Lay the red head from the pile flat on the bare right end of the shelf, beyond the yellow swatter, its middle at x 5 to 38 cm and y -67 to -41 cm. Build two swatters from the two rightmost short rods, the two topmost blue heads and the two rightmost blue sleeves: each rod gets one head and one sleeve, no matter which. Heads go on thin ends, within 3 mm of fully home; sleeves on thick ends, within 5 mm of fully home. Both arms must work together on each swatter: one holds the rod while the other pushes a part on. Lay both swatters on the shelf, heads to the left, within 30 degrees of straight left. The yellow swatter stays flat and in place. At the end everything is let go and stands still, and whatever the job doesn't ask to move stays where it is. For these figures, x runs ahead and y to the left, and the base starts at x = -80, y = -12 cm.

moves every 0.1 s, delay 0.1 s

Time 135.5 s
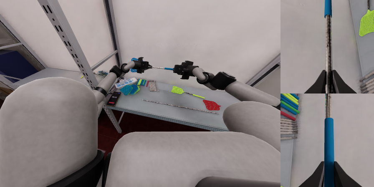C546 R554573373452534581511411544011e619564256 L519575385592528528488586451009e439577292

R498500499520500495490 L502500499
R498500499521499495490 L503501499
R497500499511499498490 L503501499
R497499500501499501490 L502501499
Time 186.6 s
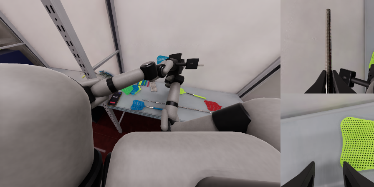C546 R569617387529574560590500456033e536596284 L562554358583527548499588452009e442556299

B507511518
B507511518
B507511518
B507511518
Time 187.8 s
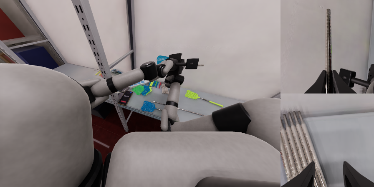C546 R569618387529574560590501457033e535596284 L561554358583527549500588452009e442557299

B507510518
B507510518
B507511518
B507511518
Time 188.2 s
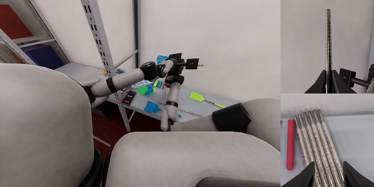C546 R566617388529574560590501456033e532595285 L559553359583527548499588452009e439556300

B507511518
B507511518
B507511518
B507511518
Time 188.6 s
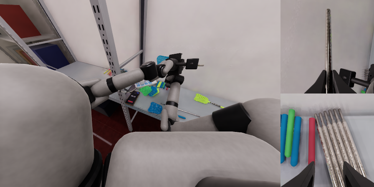C546 R570617387528574560590501457033e537596285 L563554359583527549500588452009e444556299

B507511518
B507511518
B506508513
B504505507
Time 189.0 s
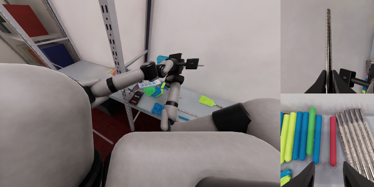C545 R570615388528574561591501458033e538593285 L563552359583527550500588452009e444554299

hold
hold
hold
hold
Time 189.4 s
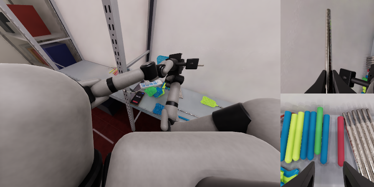C545 R570616385529574560590501456033e536594283 L562552357583527548499588452009e443555298

R501503505500501500495
R503506509500502500495
R506511517501504500482
R509514523501505499485e488478518
R507514522501504499488e488477519
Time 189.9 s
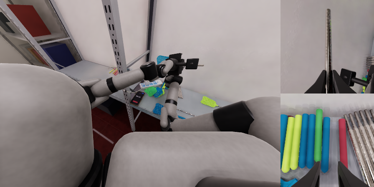C545 R572620389532575558588500452016e535591286 L562552357583527548499588452009e443555298

R500510521502501502500
R500505515
R502502509
R501500505
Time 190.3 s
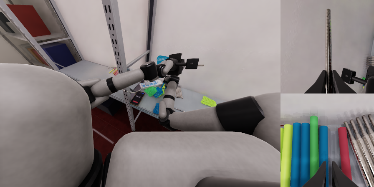C545 R574626395534575556586499449007e533585291 L562552357583527548499588452009e443555298

R500499503e496495502
R500499503e495496501
R500498502
R499497503
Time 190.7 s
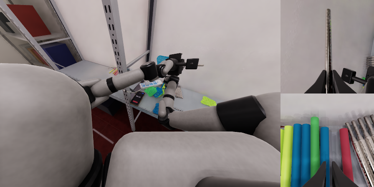C545 R574626395534575557586500449007e532584292 L562552357583527548499588452009e443555298

R500497503
R500498502
hold
hold
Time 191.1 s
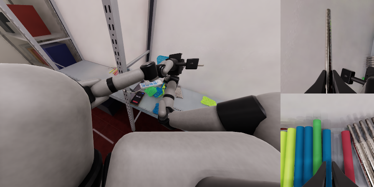C545 R574625396533575558586501449007e532584292 L562552357583527548499588452009e443555298

hold
R500502499
R499504500
R498507499
R499508499
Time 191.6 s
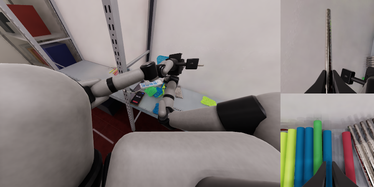C545 R574626396533574558586501450007e532584292 L562552357583527548499588452009e443555298

R499507499
R499508498
R500506499
R500505498
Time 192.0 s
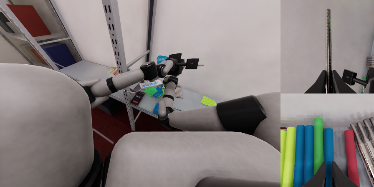C545 R574628397534574559586501450007e532584292 L562552357583527548499588452009e443555298

R500505497e496498499
R499504497
R499504497
R499505497
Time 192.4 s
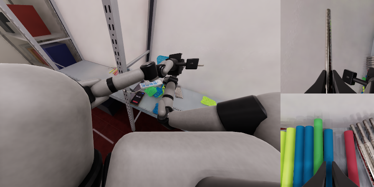C545 R574628397534573559586501449007e531584292 L562552357583527548499588452009e443555298

R499504497
R499504497
R499504498
R499503498
R499503498
R500503498
R500503498
R500503498
R500503498
R500502498
R500502498
R500502499
R500502499
R500502499
R500502498
hold
R500502499
R500502499
R499502498
R499502498
R498503495
R496504493
R493504488
R491504485
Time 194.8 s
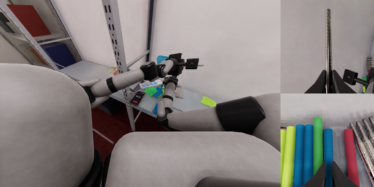C545 R573628396534573560586501449007e530585291 L562552357583527548499588452009e443555298

R491505484
R492504484
R493504486
R495503489
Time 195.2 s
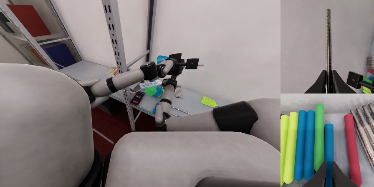C545 R570628391534572560586502450007e528588286 L562552357583527548499588452009e443555298

R496500492
R498496494
R499492496
R500488498
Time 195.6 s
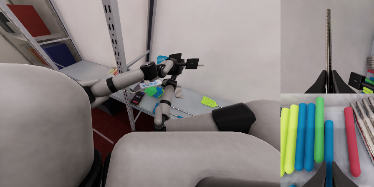C545 R569628389533574559586502450007e527589285 L562552357583527548499588452009e443555298

R501487500500499499512
R502485501501500498512
R502485504502500498513
R501483506502500498507
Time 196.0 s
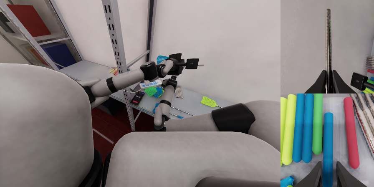C545 R568629387531576557587501450019e526589284 L562552357583527548499588452009e443555298

R502482507503500498500
R502481507503500498500
R502481508503500498500
R502481508503500498500
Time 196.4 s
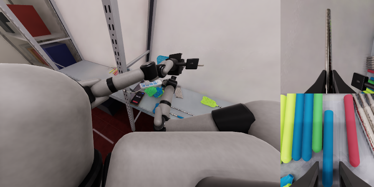C545 R568629387531577556587501450023e526589284 L562552357583527548499588452009e443555298

R502485506503500498500
R502490504
R502495502
R502497501
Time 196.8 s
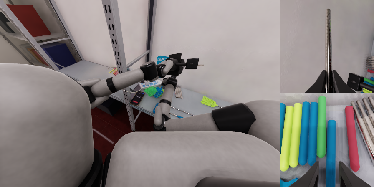C545 R568626388532575558587502451023e526589285 L562552357583527548499588452009e443555298

R501498501
hold
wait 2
R501501500500501500500
R501502500
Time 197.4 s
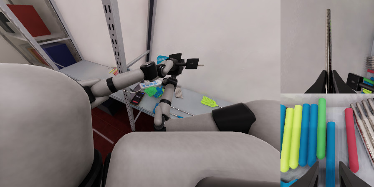C545 R568625389532574559587501451023e526589285 L562552357583527548499588452009e443555298

R502504500500502500500
R502508500500503500500
R501509499
R498507500
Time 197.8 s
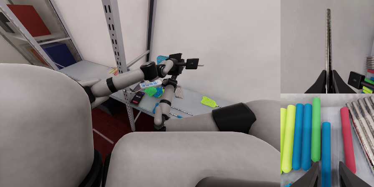C545 R570628389534574558586500449023e526589285 L562552357583527548499588452009e443555298

R498506500
R498507499
R499505499
R499504498
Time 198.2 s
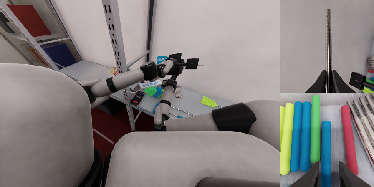C545 R570629389535573558586500449023e526589285 L562552357583527548499588452009e443555298

R499503498499501501477
R499502498499501501477
R499502498499501501489
R499503498499500501490
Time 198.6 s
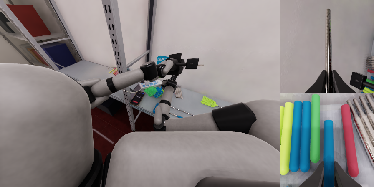C545 R570629389535574558586500448011e526589285 L562552357583527548499588452009e443555298

R499502499499500501490
hold
hold
hold
hold
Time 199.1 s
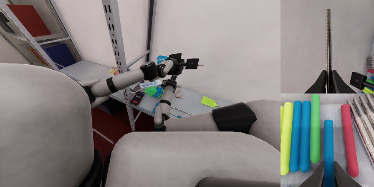C545 R570629389535574558585500448011e526588285 L562552357583527548499588452009e443555298

R500499499
R500497499
R499490497
R499483496
R500474493500499499490
R502466492501498499490
R508465489501492497490
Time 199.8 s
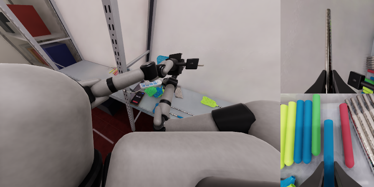C545 R569624386533575557586501449011e527590284 L562552357583527548499588452009e443555298

R514470486500487496490
R522478483499481493490
R525479485500476492490
R527476486501473491490
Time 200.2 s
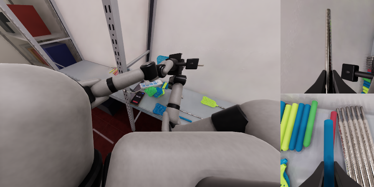C545 R575615380524575561594496467011e541597279 L562552357583527548499588452009e443555298

R525475487501471491490
R522478488500473491490
R521482488499477492490
R514486492500484494490
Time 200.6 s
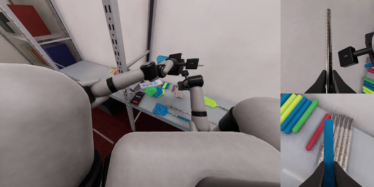C545 R584609374507574567599488504011e574600271 L562552357583527548499588452009e443555298

R507489496501489496490
R498494499501493498490
R497497499500497499490
R496497500
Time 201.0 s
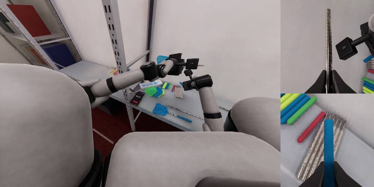C545 R589606372503574567597483515011e586596267 L562552357583527548499588452009e443555298

R495497500
R495497500
R496496501
R497498500
R497499500
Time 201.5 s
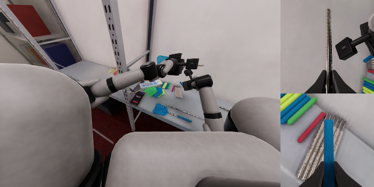C545 R588605372503574568597483515011e587596267 L562552357583527548499588452009e443555298

R498499500
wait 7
B499497495
B497495489
B496492484
